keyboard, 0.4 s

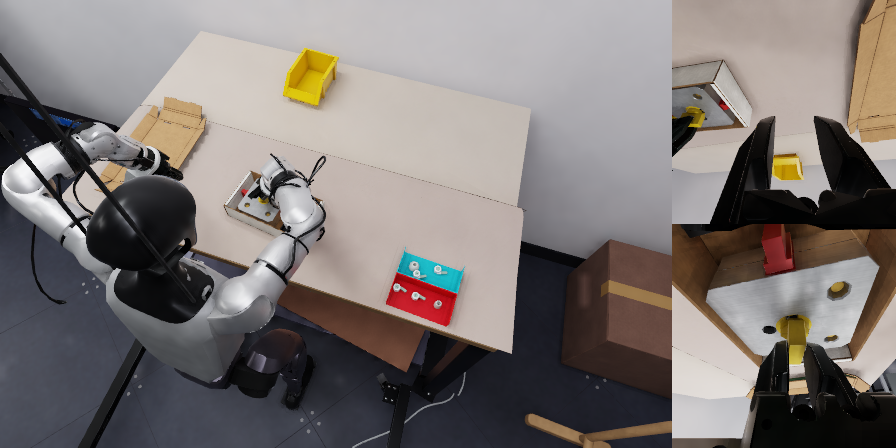R -183 869 595, -41 86 30, -63 -2 -78, 12. L -381 803 606, 25 91 33, -81 1 59, 31. Camera 937, 0 86 50, 100 0 0

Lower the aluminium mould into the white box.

R> r1 q7 x12
